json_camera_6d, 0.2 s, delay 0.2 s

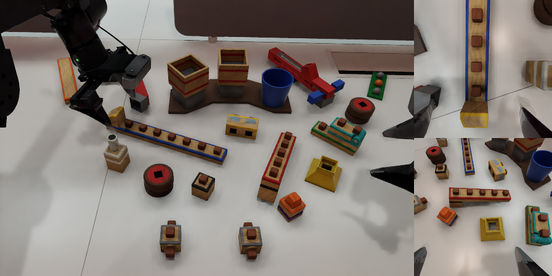R 264 21 517, -70 12 71, 50 -62 61, 88. L -172 -62 688, 30 72 62, -34 69 -64, 88. Camera 533, 2 -68 -74
{"right": {"position": [0.264, 0.021, 0.517], "rotation": [-0.510, -0.778, -0.366, 0.503, -0.615, 0.606], "gripper": 0.088}, "left": {"position": [-0.172, -0.062, 0.688], "rotation": [0.893, 0.021, -0.450, -0.339, 0.691, -0.639], "gripper": 0.088}}

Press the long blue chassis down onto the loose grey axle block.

{"right": {"position": [0.264, 0.021, 0.517], "rotation": [-0.511, -0.778, -0.366, 0.503, -0.616, 0.606], "gripper": 0.088}, "left": {"position": [-0.171, -0.053, 0.694], "rotation": [0.892, 0.023, -0.452, -0.347, 0.676, -0.650], "gripper": 0.088}}
